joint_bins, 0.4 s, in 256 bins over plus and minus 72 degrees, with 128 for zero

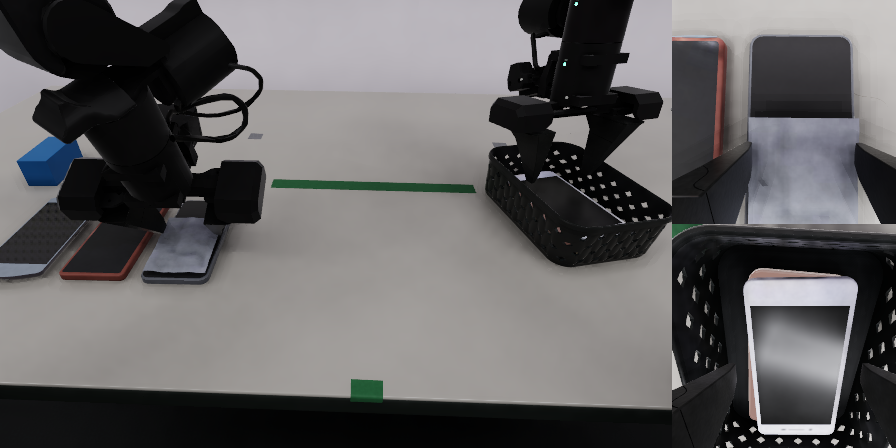R joints 10 126 84 -58 1 -4, 353 -259 60, -14 -4 -99, 27 -96 0, 79. L joints -38 98 34 -2 -15 -34, 266 181 27, 41 0 -91, 0 -100 0, 63. Camera -100 10 302, 81 1 -59, 2 -100 1

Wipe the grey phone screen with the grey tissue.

128 128 128 128 128 128 255 127 118 127 120 127 127 185
